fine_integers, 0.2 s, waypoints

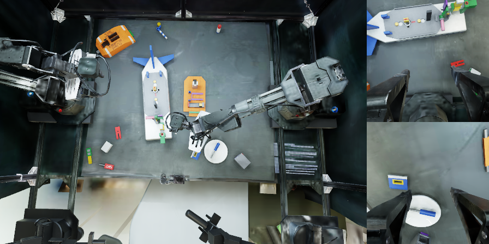R -143 -74 66, -6 6 -100, 95 -30 -7, 56. L -3 267 256, -1 -48 -88, -100 0 1, 60. Camera -248 -16 963, 18 0 -98, 3 -100 0
-14298,-7396,6609,-24646,-18081,166,5574,-346,26699,25613,19389,-19357,4884,5965

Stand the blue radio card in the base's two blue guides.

-21312,-6833,6093,-26234,-17318,22,5565,-333,26701,25632,19390,-19362,4851,6042
